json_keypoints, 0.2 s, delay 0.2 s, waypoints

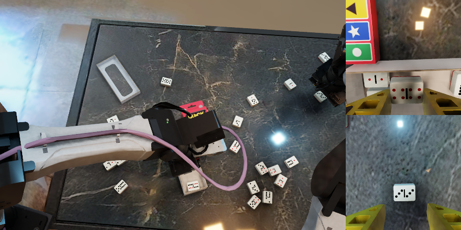R 540 -389 57, 26 -24 -94, -65 -76 1, 41. L 261 -70 46, 12 -19 -97, -84 -54 0, 29. Camera 96 -82 729, 36 10 -93, 28 -96 0
{"right": {"points": [508.5, -360.5, 169.1, 559.8, -366.0, 56.5, 519.8, -412.4, 57.2]}, "left": {"points": [246.4, -47.5, 163.3, 240.9, -83.4, 46.4, 281.8, -57.3, 46.5]}}

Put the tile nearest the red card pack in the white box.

{"right": {"points": [508.3, -360.8, 169.1, 559.2, -365.9, 56.3, 519.3, -412.5, 57.1]}, "left": {"points": [248.4, -51.5, 146.7, 243.5, -85.8, 29.7, 281.3, -61.4, 29.6]}}
